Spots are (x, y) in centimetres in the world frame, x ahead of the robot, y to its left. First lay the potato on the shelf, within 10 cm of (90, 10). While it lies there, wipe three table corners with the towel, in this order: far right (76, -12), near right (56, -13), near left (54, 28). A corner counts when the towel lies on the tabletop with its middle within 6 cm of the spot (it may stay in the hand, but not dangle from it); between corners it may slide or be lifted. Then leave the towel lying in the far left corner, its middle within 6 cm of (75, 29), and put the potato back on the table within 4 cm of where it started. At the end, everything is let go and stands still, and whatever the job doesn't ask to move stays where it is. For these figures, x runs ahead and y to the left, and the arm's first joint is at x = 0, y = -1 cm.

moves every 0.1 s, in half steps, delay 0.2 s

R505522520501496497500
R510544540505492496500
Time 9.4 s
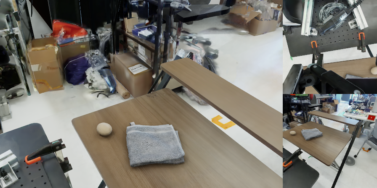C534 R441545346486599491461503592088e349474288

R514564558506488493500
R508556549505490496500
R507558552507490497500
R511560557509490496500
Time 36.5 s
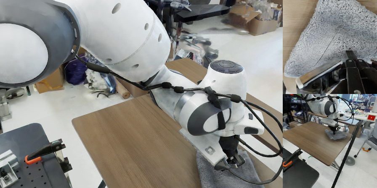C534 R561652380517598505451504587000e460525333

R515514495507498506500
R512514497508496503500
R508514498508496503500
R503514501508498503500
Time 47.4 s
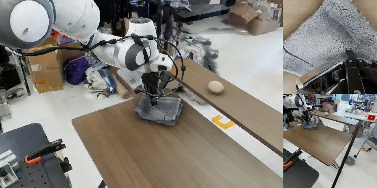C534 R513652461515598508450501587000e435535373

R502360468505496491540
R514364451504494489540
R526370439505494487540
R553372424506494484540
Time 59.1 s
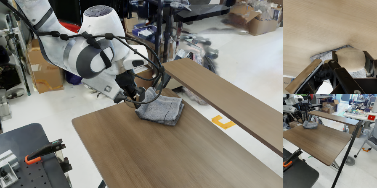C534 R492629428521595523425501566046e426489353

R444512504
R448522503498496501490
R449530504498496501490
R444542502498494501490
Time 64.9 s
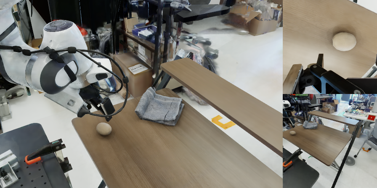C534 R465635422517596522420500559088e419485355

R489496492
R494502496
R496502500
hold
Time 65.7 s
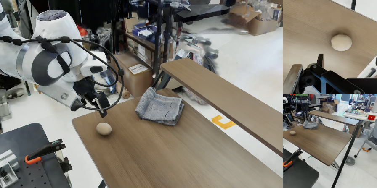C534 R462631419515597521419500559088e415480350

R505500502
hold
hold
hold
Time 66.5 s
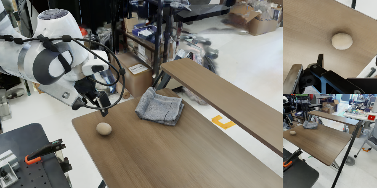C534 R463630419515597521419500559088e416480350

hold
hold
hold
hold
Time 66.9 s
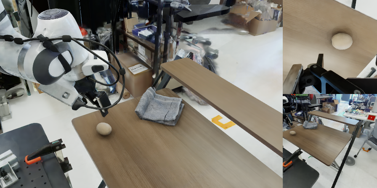C534 R463630419515597521419500559088e416480350

hold
hold
hold
hold
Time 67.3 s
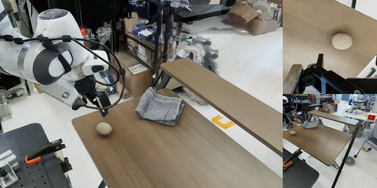C534 R463630419515597521419500559088e416480350

done
